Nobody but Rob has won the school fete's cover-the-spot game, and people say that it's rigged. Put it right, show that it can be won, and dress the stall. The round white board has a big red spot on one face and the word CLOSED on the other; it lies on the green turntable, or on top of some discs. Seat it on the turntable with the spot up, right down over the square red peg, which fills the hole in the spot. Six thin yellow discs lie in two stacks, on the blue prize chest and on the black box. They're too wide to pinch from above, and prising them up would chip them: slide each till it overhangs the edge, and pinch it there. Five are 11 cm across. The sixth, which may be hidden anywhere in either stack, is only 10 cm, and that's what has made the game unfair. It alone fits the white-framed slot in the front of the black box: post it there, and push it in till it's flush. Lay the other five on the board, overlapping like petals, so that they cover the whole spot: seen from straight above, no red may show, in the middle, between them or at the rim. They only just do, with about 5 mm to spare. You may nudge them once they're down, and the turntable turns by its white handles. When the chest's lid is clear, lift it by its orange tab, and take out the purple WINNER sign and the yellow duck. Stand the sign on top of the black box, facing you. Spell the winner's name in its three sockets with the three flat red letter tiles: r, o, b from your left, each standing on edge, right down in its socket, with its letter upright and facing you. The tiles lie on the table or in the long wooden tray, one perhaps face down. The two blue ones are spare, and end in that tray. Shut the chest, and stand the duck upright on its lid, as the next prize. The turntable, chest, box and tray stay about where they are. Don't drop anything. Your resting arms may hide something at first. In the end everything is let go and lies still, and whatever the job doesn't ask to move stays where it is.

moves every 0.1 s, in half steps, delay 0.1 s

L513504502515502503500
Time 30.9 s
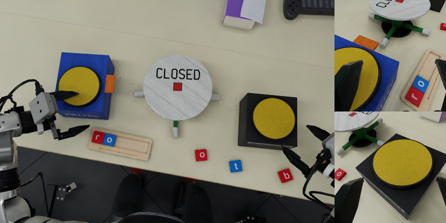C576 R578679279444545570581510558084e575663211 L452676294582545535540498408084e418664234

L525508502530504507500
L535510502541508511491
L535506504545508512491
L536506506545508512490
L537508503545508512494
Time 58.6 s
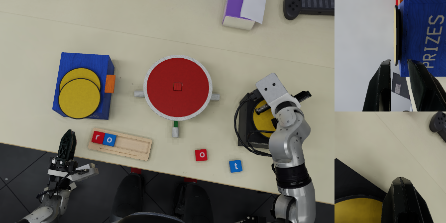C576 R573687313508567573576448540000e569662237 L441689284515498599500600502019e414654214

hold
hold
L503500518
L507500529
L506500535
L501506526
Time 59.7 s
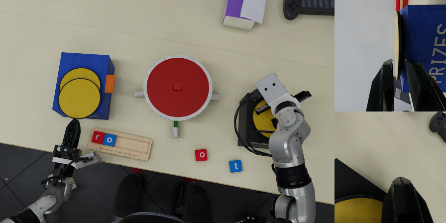C576 R573687313508567573576448540000e569662237 L444689292517498598501600502015e415658218

L497502517
L494502511
L495502505
L494502503500498500485
L494500503500498500485
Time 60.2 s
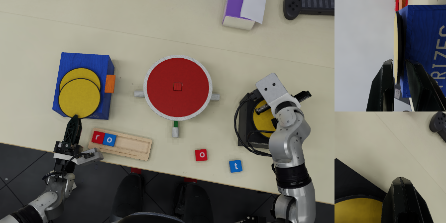C576 R573687313508567573576448540000e569662237 L444689294517498599501600501010e415659219

L494500503
L494500503
L496498503
hold
hold
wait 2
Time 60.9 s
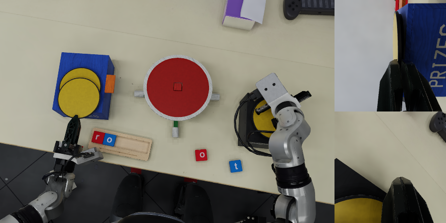C576 R573687313508567573576448540000e569662237 L444689294516498599501600502003e415659219

hold
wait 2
L507488493500506500498
L512476486500512500498
L542474495502526500498
L564478507504536497498
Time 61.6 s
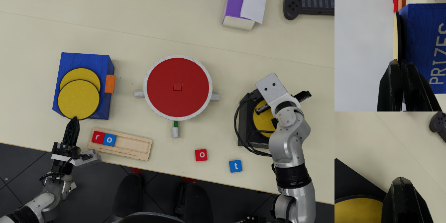C576 R573687313508567573576448540000e569662237 L444689293519501598499600500003e414656219

L581488512504542497498
L585500507498544500498
L562504503498530500498
L562506503498528500498
L570504506498530502498
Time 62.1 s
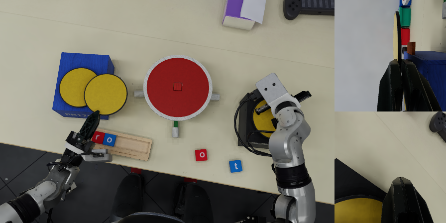C576 R573687313508567573576448540000e569662237 L460684296546498589501600502003e414656225

L568500506498530502498
L570504504498532502498
L572504505498534500498
L560502506498528500498
L549506503496528501498
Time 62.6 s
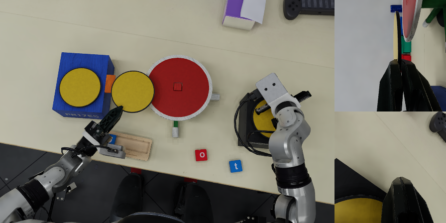C576 R573687313508567573576448540000e569662237 L476683298565497576502600502003e417661232

L545506502498526500498
L543502504500526500498
L533504500498520500498
L525508502498514500498
L521510504500508500498
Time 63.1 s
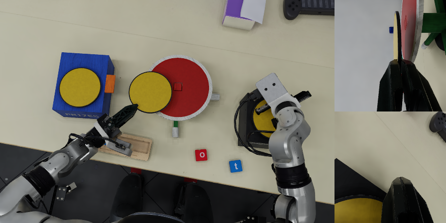C576 R573687313508567573576448540000e569662237 L484684299577498563501600501003e419664238

L518510507500506500498
L516508507
L516506507500506498498
L515506505502506498498
L513504506
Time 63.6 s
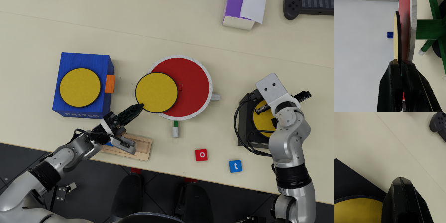C576 R573687313508567573576448540000e569662237 L488686300580499560501600500003e421666240

L509500503
L507496503
L504494501
L504494501
L504492501
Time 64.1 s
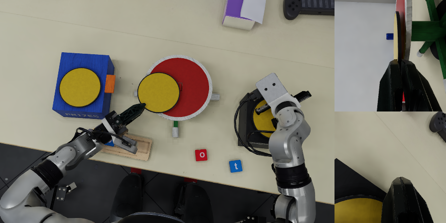C576 R573687313508567573576448540000e569662237 L489687300580499559501600500003e422667241

L504492501
L504494501
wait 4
L501504496
L501508492
L501512494
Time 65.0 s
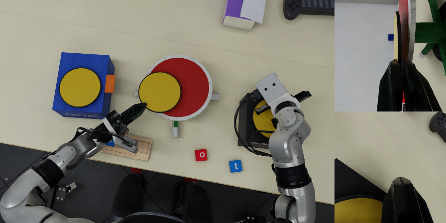C576 R573687313508567573576448540000e569662237 L489687300581498559502600501003e422667241

L501514496
L500510498
L498508498
L500504498500502500518
L500504500500502500518
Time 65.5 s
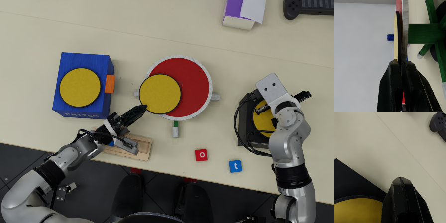C576 R573687313508567573576448540000e569662237 L489688300581498559502600501005e423668241

L500504500498500502513
hold
hold
hold
hold
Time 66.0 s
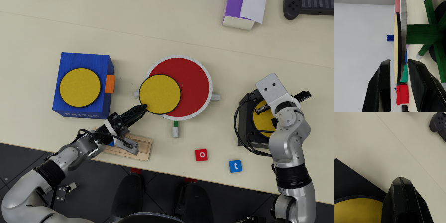C576 R573687313508567573576448540000e569662237 L490689299581498559502600501020e423668241

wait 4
L478500480
L458502457
L465498462500502500500
L514498465497502505506
L549508465492500510506
L565518456487498517500
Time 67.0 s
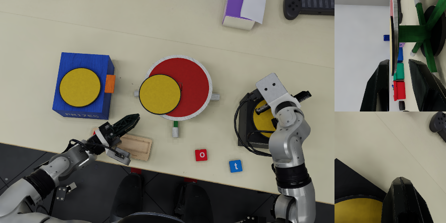C576 R573687313508567573576448540000e569662237 L486690292581503559498600498024e419665236

L549516465490498512500
L551518468490498514505
L559524469487498517505
L575526462485500519500
L550518473490500514500
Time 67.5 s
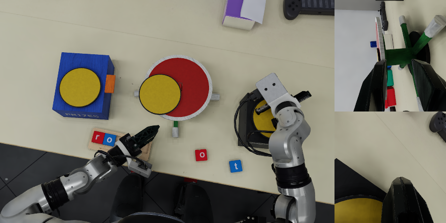C576 R573687313508567573576448540000e569662237 L498695285579518559486598489029e423671235

L552520485490500514506
L564524493487498517506
L582524493485500519500
L552526495489498516500
L551530499487500519505
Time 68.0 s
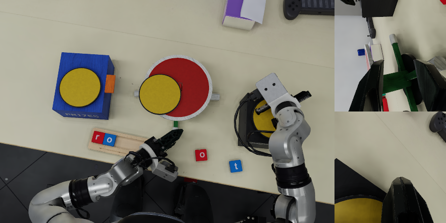C576 R573687313508567573576448540000e569662237 L512698283576531557476595480035e434681240

L560534504485498521505
L572530505485500521500
L529532505490500514500
L495528505496500509500
L473518499498506502500
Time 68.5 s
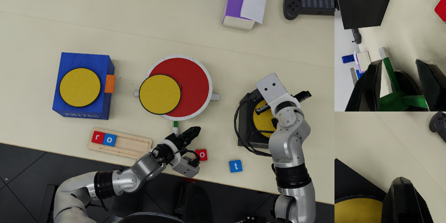C576 R573687313508567573576448540000e569662237 L521704285570545556465589472039e445684246

L473504495500510498500
L470496491499512496500
L472494491499512496500
L464494494499506496500
L457494500499498496500
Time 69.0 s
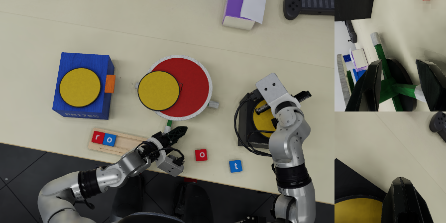C576 R573687313508567573576448540000e569662237 L512706286572546552462589474039e436681244

L448494507499488496500
L446494516499480496500
L446492526501474496500
L445492532501470496500
L448492538502474498500
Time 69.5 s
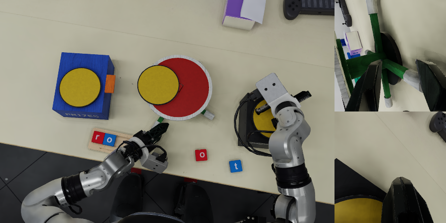C576 R573687313508567573576448540000e569662237 L500706289564546561466589469039e429677240

L449494542502478498500
L454494547502488498500
L457500546500494498500
L473500533
L483500529
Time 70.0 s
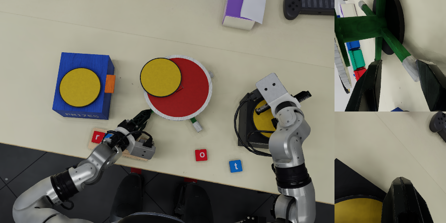C576 R573687313508567573576448540000e569662237 L489705298557546569470589465039e426674239

L487500529
L485498529
L488498524
L491498520
L493498519
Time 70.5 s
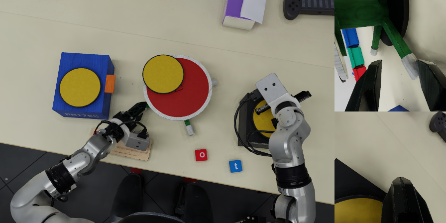C576 R572687313508567573576448540000e569662237 L486705303557546568470589465039e426672241

L493498519
L491498520
L491498520
L495496515
L498496511
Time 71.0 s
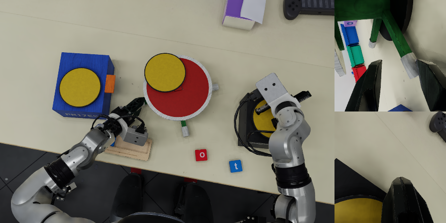C576 R572687313508567573576448540000e569662237 L485706306557546568470589465039e426672243

L499496506
L499496506
L499496504
L499496504
L501496504
L501498504
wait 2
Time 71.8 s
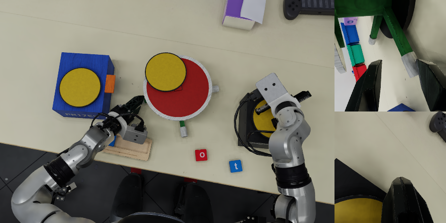C576 R572687313508567573576448540000e568662237 L484705307557546568471589465039e426671243

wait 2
R502508502 L499492484500498500500
R504518501 L496486468
R504518501 L490458475497490496500
R504512499 L481434497495484493500
R502504500 L477428508492480489500
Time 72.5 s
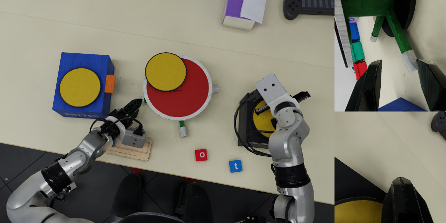C576 R573688313507567574576448540000e568663236 L483701305555545570473589463039e424670241

R501504492 L475430510488480488493
R501504484 L474430515488478488493
R500502478 L471426517488478488500
R501500473 L463428523487474486495
R499502470 L456434526485472486500
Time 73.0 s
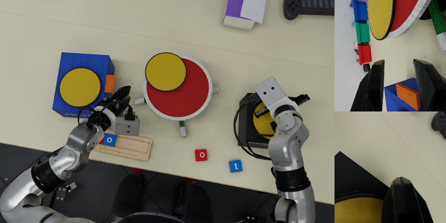C576 R573689311508567574575447540000e569664234 L477685309546546576489588453032e422666243

R497502474 L461448521488476488500
R497504470 L463466521486474488495
R498504466498502500500 L463480521485468484495
R497506460 L458488526483464483493
R499506460 L452498529480462481495
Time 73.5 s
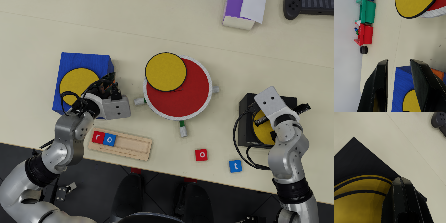C576 R572688305508566575575446539000e571665230 L470674314536549579509583445024e423663247

R499508472 L449504532481462483493
R499508484 L449508532481462483495
R501508492 L450512529481462483493
R501510492 L452516529480462481495
R502488498503498493500 L447526532480462481494
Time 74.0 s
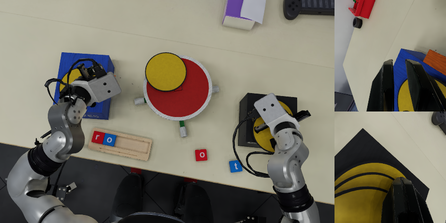C576 R572688302509566575575446539000e572665227 L462673321522554581534574441015e426662252

R503468504510494486500 L442534537481462483500
R502468475513492481500 L447536534483466485500
R496480446515490481500 L453530531488472488500
R494482424517492481500 L460530525488476488500
R493474452516494487500 L473518517493482493500
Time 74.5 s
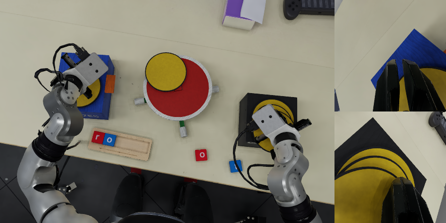C576 R572686296510563577569440540000e573665220 L452680328510563577558560444008e430663256

R494470454518494485500 L482520522495488495493
R498476443517492483500 L483526528497490496493
R496484423517492481500 L482532534497490496500
R496472454518492485500 L488524524498492498500
R493472459523490480500 L490508514
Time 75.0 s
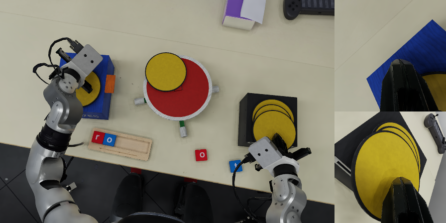C576 R570685281512556582561431539000e573666202 L448686333505567574567553448000e434664259

R495482450526488473500 L495500505
R494494442527486469500 L500496502
R490484457532480466500 L500496502
R489490459532480466500 L500496502
R490500457527482467500 L500496502
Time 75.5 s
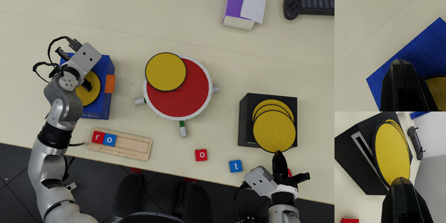C576 R570683269514536592542414527000e564663182 L447687334504567574569552449000e435665259

R490502469518486476500 L500496502
R490510475517486479514
R492518477517486479507
R494522479509490484500
R493524485509490484504
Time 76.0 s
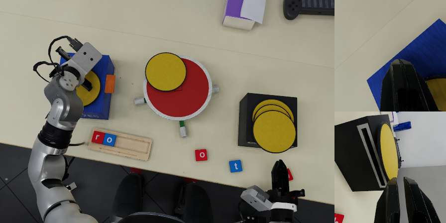C576 R569682264510517598521403514007e559661175 L447687335504567574568553449000e435664259

R494526489511490484507
R494528489511490482500
R494528489511490484509
R494528491511492484509
R495530493509492484505
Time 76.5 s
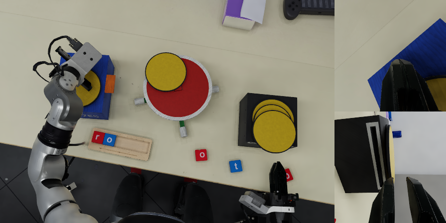C576 R569684264504504600506400504017e558663176 L447687335503567574568553449000e435664259

R494528491506494489500
R496520491501496496500
R496516491
R496512491
R495510493
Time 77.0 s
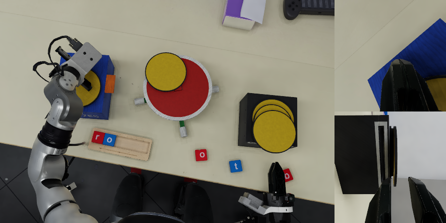C576 R569687264501498600498400498020e559666178 L447687335503567574568553449000e435664259

R495510493
R497508492
R499504494
hold
hold
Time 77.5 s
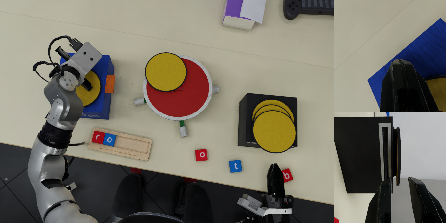C576 R568688263500499600499400499020e558665177 L447687335503567574568553449000e435664259

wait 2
R503500516
R503498528
R506500533
R509500527
R507502515
